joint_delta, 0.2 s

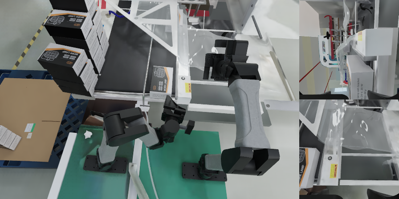R joints 1 78 89 -54 1 -1, 341 -228 224, 73 0 -68, 1 -100 1, 74. L joints -67 109 35 68 -56 86, 294 -40 64, 98 -19 -5, -5 1 -100, 74. Camera -161 17 817, 52 3 -85, 8 -100 1

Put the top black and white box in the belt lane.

L493434510406479494499
